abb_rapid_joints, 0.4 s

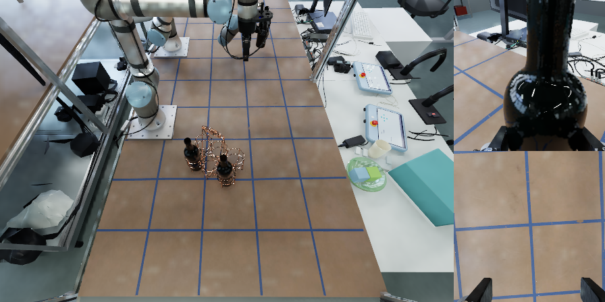R joints 91 -89 89 -94 -92 5, 520 -234 339, 4 -2 -100, -6 -100 2, 88. L joints -101 -124 -112 17 132 -30, 671 298 164, 68 56 -47, 64 -77 1, 68. Camera 441 -1060 896, -1 49 -87, 100 0 -1
T_ROB_R: MoveAbsJ [90.8,-88.6,89.4,-94.4,-91.8,4.9], vmax, fine, tool0;
T_ROB_R: g_MoveTo 87.8;
T_ROB_L: MoveAbsJ [-101.3,-124.0,-111.9,17.4,132.3,-29.9], vmax, fine, tool0;
T_ROB_L: g_MoveTo 68.3;

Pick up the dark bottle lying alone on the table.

T_ROB_L: MoveAbsJ [-114.3,-117.5,-117.6,21.4,121.3,-21.5], vmax, fine, tool0;
T_ROB_L: g_MoveTo 27.6;
